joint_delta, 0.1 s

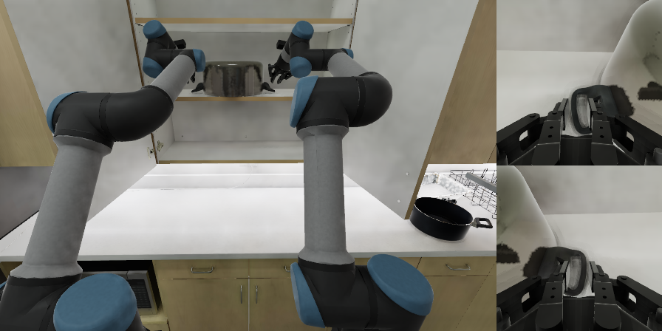R joints -187 -57 44 -124 -74 -1, 873 -196 713, 74 18 -65, 9 -98 -16, 24. L joints -190 -49 31 -121 -98 -5, 901 221 715, 71 -28 -64, -23 -96 16, 24. Camera -300 39 800, 91 -8 -41, -8 -100 0

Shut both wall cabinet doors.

R499496502500500499501 L500498501502501499499
